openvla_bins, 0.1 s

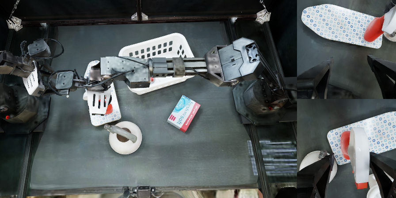R -169 3 656, -35 32 88, -2 -94 33, 53. L -303 -52 678, 56 20 81, 46 73 -50, 62. Camera 773, 1 -34 -94

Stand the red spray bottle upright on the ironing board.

128 128 127 128 128 128 219 128 128 128 128 128 128 255
